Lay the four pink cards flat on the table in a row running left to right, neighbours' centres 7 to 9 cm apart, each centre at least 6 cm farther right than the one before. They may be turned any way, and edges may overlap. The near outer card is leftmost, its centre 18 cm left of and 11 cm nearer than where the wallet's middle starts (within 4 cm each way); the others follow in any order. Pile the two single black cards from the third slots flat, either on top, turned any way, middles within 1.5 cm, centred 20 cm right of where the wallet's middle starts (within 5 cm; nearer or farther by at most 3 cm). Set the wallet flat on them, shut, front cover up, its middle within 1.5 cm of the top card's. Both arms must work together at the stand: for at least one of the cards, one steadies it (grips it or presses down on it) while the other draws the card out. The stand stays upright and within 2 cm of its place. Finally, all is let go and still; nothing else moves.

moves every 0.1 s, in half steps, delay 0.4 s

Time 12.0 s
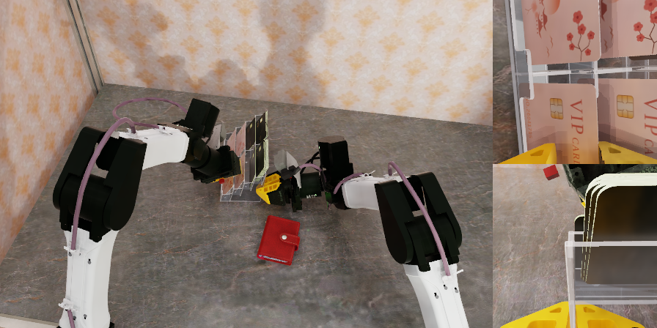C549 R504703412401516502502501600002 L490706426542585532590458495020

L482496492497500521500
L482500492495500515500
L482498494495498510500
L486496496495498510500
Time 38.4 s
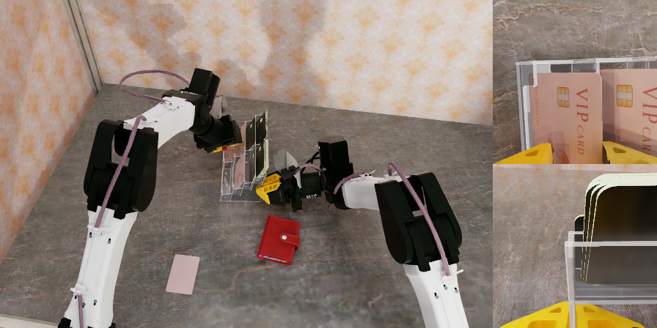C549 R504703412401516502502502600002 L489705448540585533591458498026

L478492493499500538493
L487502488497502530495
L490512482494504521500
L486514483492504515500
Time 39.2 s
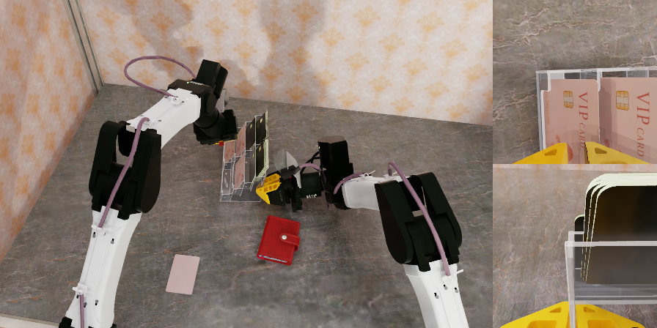C549 R504703412401516502502502600002 L487702449526590535596473498010

L495500494
L497498497
L498494501
L501494502
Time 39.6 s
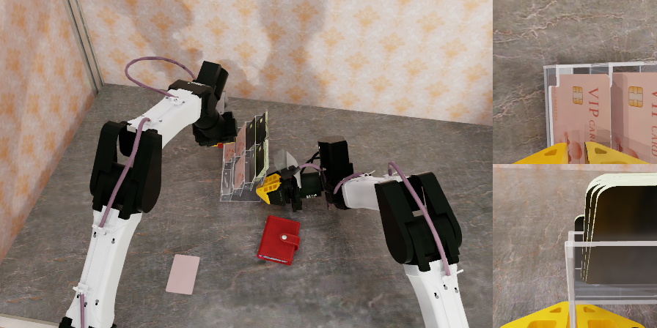C549 R504703412401516502502502600002 L486703448524591534597476498010

L503496503
L501496502
L501496502
hold
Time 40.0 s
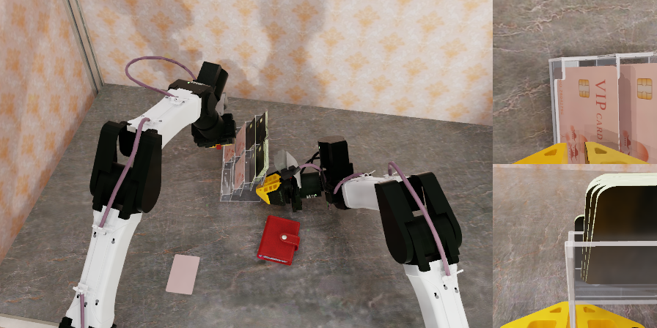C549 R504703412401516502502501600002 L485703448522592533597477497010

hold
L501498502500498497495
L501498502500498497495
L501498502500498497495
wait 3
L501498502502500499506
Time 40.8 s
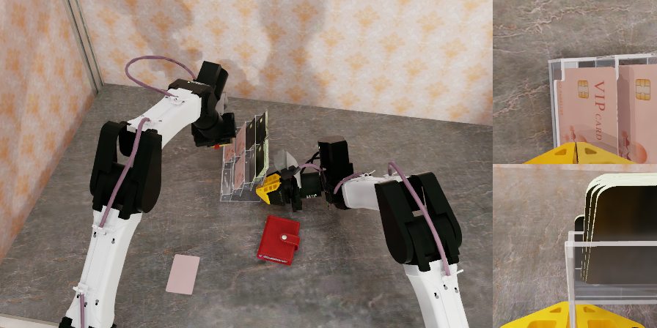C549 R504703412401516502502501600002 L485703448522592533597477497000

L498494501
L498490501
L497478500
L494466500
L492450499
L487436498
L485434495
L482438492
L481452490
L485462492
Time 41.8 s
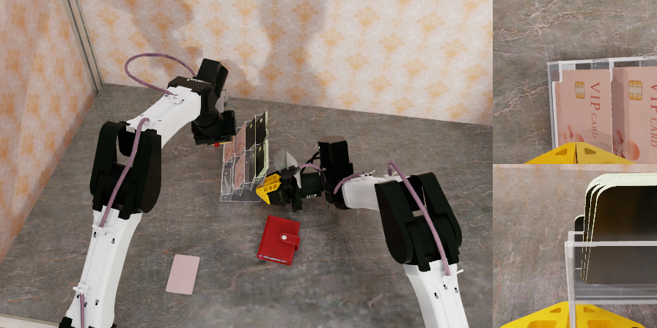C549 R504703412401516502502501600002 L486699449523591534597477497000

L486472491
L489470494
L490470495
L492468497
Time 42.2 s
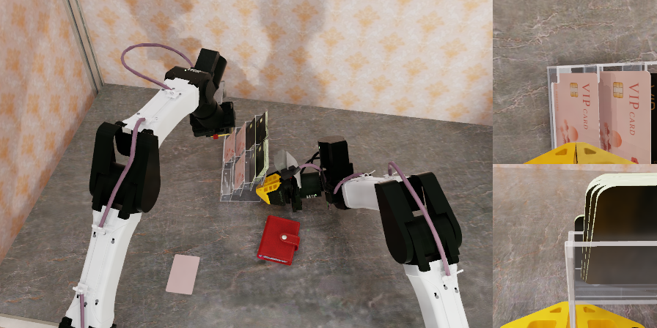C549 R504703412401516502502501600002 L485695449522592533597477498000

L493468498
L496470498
L500472500
L503482500
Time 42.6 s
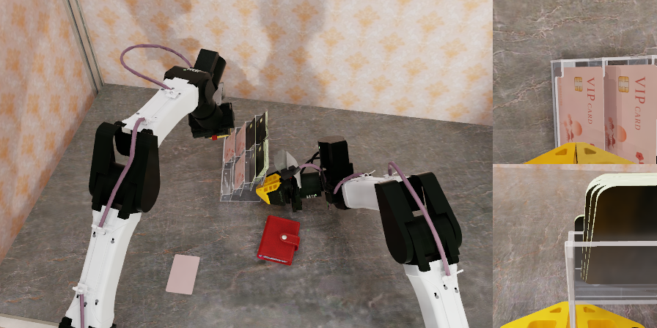C549 R504703412401516502502501600002 L484695448522592532598478498000

L504496499
L502508499
L502510499
L502510499
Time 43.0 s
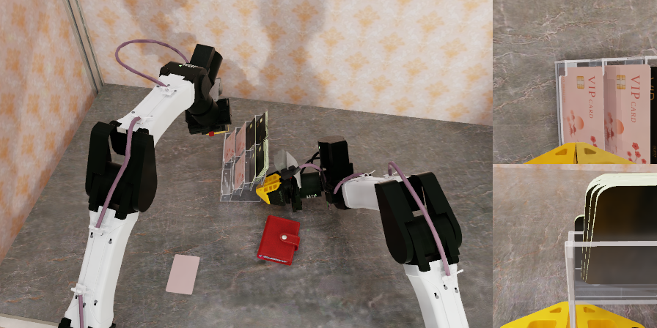C549 R504703412401516502502501600002 L483690448523591534597477497000

L502510499
L502510499
L502510499
L502510499
L500508500
L502508499
L502502499499500496526
L502496499496500490526
L504500499497500476517
L506506500498500464500
L514518504499498469500
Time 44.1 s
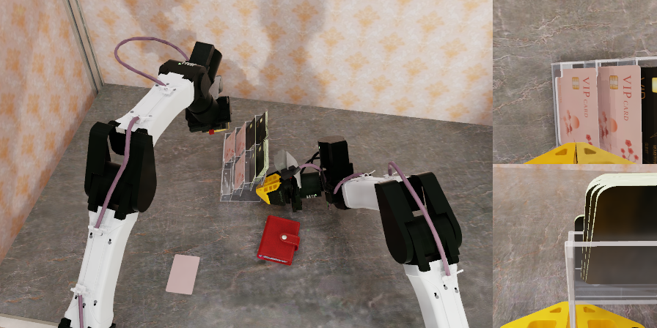C549 R504703412401516502502501600002 L483690448523591534597476497010

L526508515506498473500
L538496523513498478500
L537498518511498482500
L529496515509498486500
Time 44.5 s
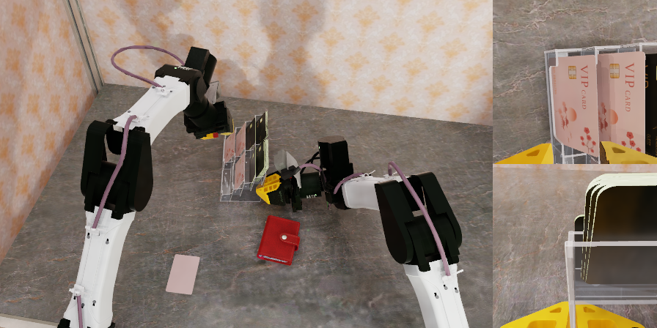C549 R504703412401516502502501600002 L483695445532591527594467498027

L527496513509498489500
L528500510508498491500
L527508506505498493500
L524504506505500493500
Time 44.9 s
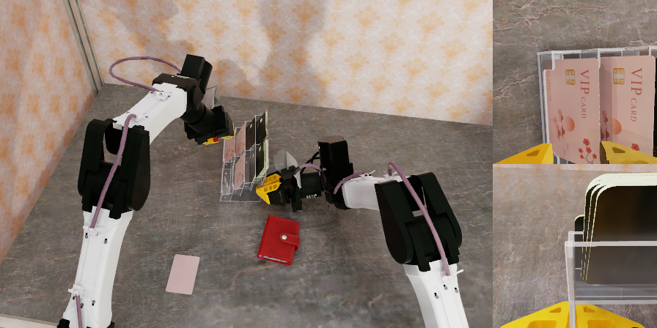C549 R504703412401516502502501600002 L485697447538588530592461498027

L524506506505500493500
L522512507503498495500
L521514506
L520514504
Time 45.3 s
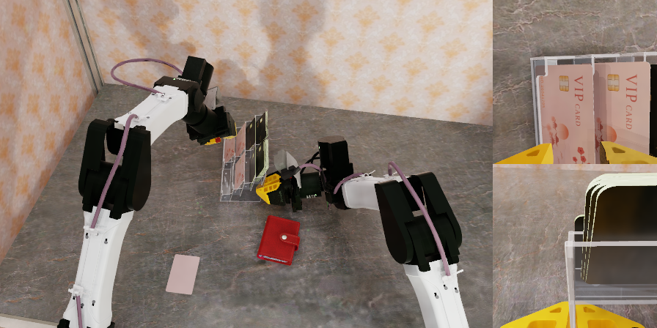C549 R504703412401516502502501600002 L487698447539587531592460498027

L518516503
L517516504
L514516504
L514514504
